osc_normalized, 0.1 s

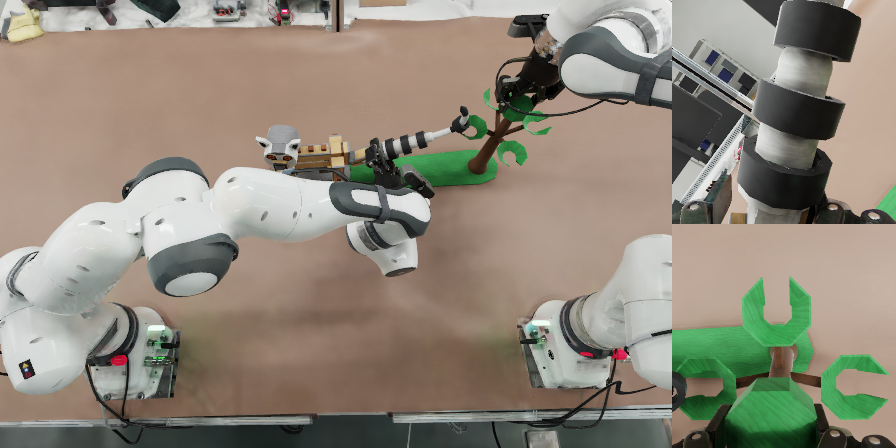R 458 -388 280, 1 2 -100, 7 -100 -2, 59. L 450 -96 124, 98 6 -21, -13 -62 -77, 57. Camera -94 18 1032, 35 1 -94, -1 -100 -1

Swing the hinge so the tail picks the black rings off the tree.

[0.000, 0.000, 0.000, 0.008, -0.002, 0.134, 0.57, -0.005, 0.028, 0.025, -0.134, -0.019, 0.033, -0.30]
